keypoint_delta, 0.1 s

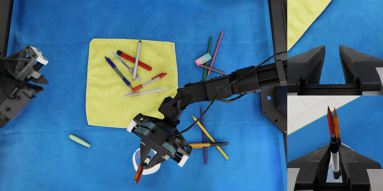R 16 645 -24, -43 56 -70, -83 5 55, 8. L -247 624 166, 37 93 -1, -69 27 -67, 17. Camera 791, 1 98 22, 100 -2 0

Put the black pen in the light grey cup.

R500518497498502502510501494 L500500500497501497503499503
